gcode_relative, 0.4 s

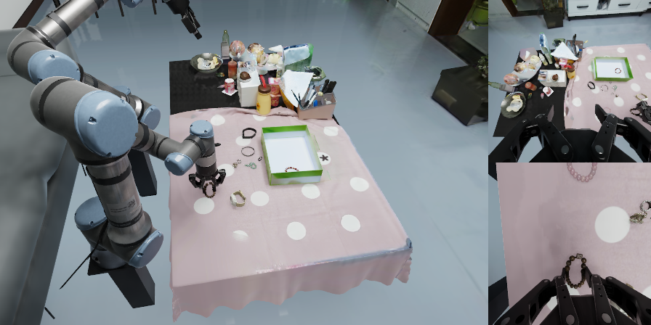R 334 -100 12, 0 1 -100, 100 3 0, 42. L 371 360 427, 48 3 -87, -1 -100 -4, 88. Camera 337 -904 996, 12 68 -72, 99 -17 0

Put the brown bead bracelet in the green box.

T1 G91 G1 X33.8 Y10.6 Z48.3 A-0.1 B0.2 C-7.3 S30.5
